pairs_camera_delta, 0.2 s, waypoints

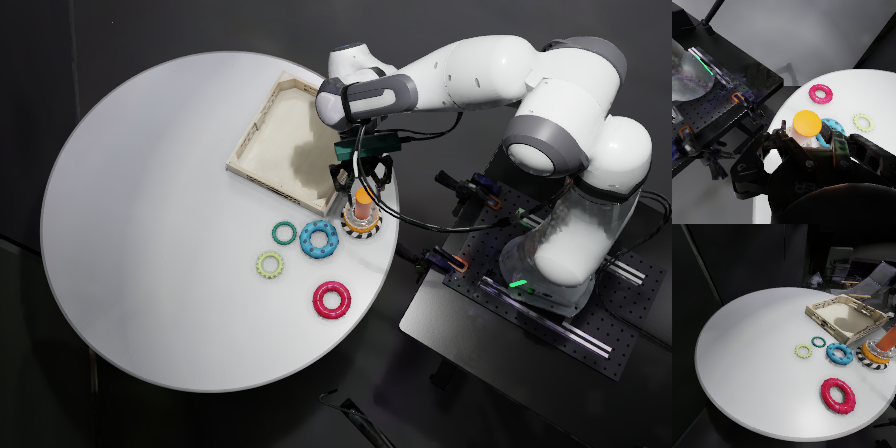R 65 -53 1329, 13 87 48, -98 17 -5, 61. Camera 1419, 0 -29 -96

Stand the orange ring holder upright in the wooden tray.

position x=-2 y=+1 z=+1 rotation rx=-0.2 ry=+0.0 rz=-0.1 grip=+1
